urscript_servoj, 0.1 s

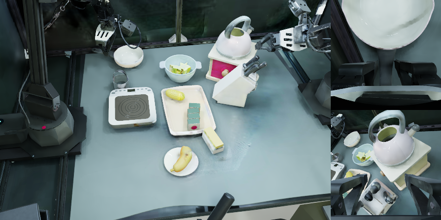R joints 14 -39 57 -61 61 121, 104 -218 197, 65 51 -57, 34 -86 -37, 62. L joints 63 20 12 1 58 79, 372 290 38, -1 1 -100, -96 29 1, 26. Camera -663 212 786, 67 -10 -73, -14 -99 0
servoj([0.2390, -0.6849, 1.0035, -1.0597, 1.0559, 2.1103]) # right
rq_move(0) # right
servoj([1.1058, 0.3507, 0.2060, 0.0122, 1.0148, 1.3750]) # left
rq_move(147) # left

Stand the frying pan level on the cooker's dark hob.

servoj([1.0998, 0.2821, 0.1629, 0.0126, 1.1207, 1.3935]) # left
rq_move(255) # left
